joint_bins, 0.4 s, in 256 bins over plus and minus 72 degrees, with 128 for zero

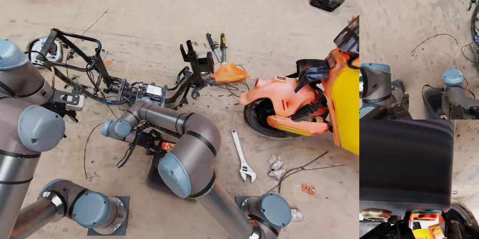R joints 142 -41 71 -67 -118 161, 325 91 236, -7 -85 -52, 100 -8 0, 49. L joints 70 -128 102 -65 -90 -266, 229 390 611, 0 0 -100, 92 -40 0, 57. Camera -91 31 1201, 51 -2 -86, 0 -100 2

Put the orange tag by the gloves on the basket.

128 122 128 133 128 128 179 128 128 128 128 128 128 167
